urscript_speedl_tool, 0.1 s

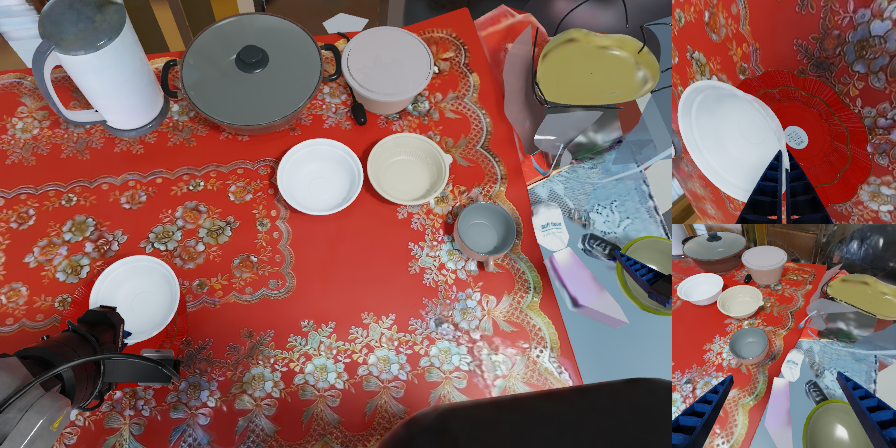R 428 649 255, -40 61 69, 86 -2 52, 101. L -321 787 149, 6 91 42, -10 42 -90, 2. Camera 884, 0 92 39, 100 0 0

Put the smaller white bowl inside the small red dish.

speedl(in_tool([0.000, 0.000, 0.000, 0.00, 0.00, 0.00]), a=5) # right
rq_move(0) # right
speedl(in_tool([-0.074, 0.115, 0.070, -0.01, -0.06, -0.11]), a=5) # left
rq_move(252) # left
